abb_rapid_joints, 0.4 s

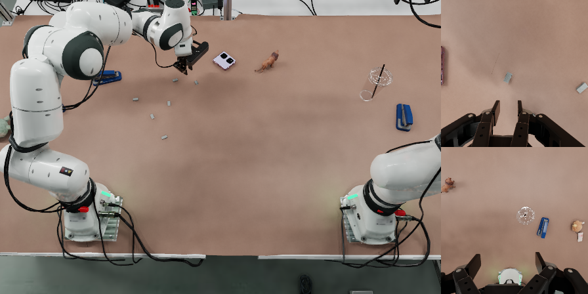R joints -1 -2 -2 -88 -1 79 -3, 504 -555 491, -11 -2 -99, 1 -100 2, 89. L joints -17 39 -16 -96 12 134 90, 587 188 70, -2 -1 -100, -79 61 1, 33. Camera -286 19 1137, 42 1 -91, 1 -100 -1
T_ROB_R: MoveAbsJ [-0.9,-2.4,-1.6,-88.2,-1.0,79.4,-2.7], vmax, fine, tool0;
T_ROB_R: g_MoveTo 89.4;
T_ROB_L: MoveAbsJ [-17.1,38.6,-15.8,-95.7,11.6,133.5,90.4], vmax, fine, tool0;
T_ROB_L: g_MoveTo 32.7;

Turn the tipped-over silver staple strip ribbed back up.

T_ROB_L: MoveAbsJ [-17.5,39.5,-15.6,-94.8,12.4,134.2,91.1], vmax, fine, tool0;
T_ROB_L: g_MoveTo 32.4;
